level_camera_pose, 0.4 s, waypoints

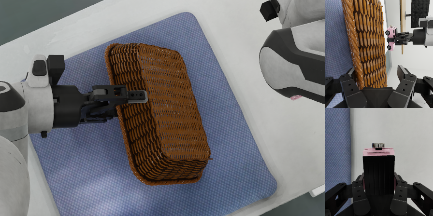R 249 920 419, 0 100 0, 90 0 43, 47. L -53 866 319, 91 38 17, 38 -92 2, 69. Camera 1054, 0 94 34, 100 0 0
R562730355500600500590500543047 L487717330591538517538408502069

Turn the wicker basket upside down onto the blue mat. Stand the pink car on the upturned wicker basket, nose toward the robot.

R547725349500600500591500542007 L481725326582556514555417510085
